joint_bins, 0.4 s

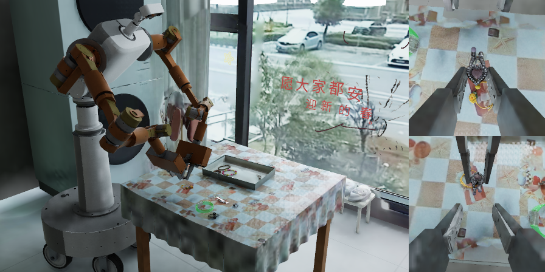R joints 5 41 2 -118 38 48 23, 317 -171 99, 16 51 -85, 96 -29 1, 30. L joints 0 91 -26 -74 -53 68 30, 335 -112 70, -15 -51 -85, -96 28 0, 19. Camera 999 -1677 881, -32 88 -34, 94 34 0

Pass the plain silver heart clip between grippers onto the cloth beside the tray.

129 129 128 127 129 131 129 89 126 128 127 135 139 123 106 49
